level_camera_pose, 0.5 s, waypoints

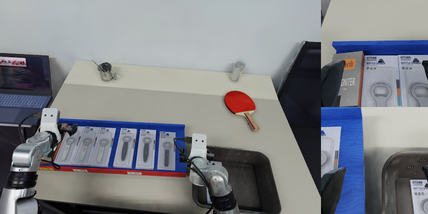R 143 651 323, 10 66 75, 99 -3 -10, 79. L -341 604 392, -1 58 81, 100 7 -4, 79. Camera 774, 2 78 63, 100 -3 0
R536663331510566575599497490079 L415651348499558581600507496079

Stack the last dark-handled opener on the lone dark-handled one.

R557666316506574567600500491080 L415651348499558581600507496080
